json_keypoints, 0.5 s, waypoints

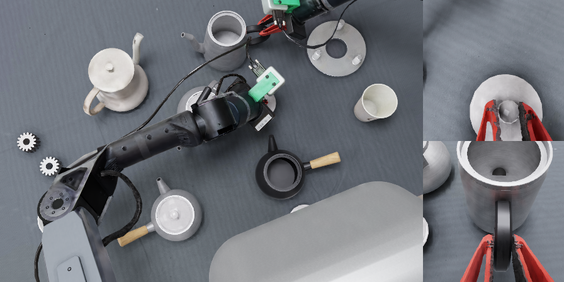R 541 -182 95, 18 70 -69, 97 -25 1, 12. L 411 -128 44, 19 -57 -80, -95 -32 1, 17. Camera 216 69 919, 17 -7 -98, -38 -93 0
{"right": {"points": [519.0, -266.2, 178.1, 525.4, -178.2, 95.1, 556.8, -186.3, 95.3]}, "left": {"points": [388.3, -59.4, 139.3, 393.1, -134.1, 43.7, 428.4, -122.3, 43.5]}}

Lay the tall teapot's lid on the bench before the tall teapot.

{"right": {"points": [517.6, -265.8, 175.8, 510.5, -174.5, 92.6, 568.7, -189.5, 92.9]}, "left": {"points": [387.1, -64.0, 120.8, 380.1, -143.3, 26.2, 437.1, -125.1, 25.7]}}
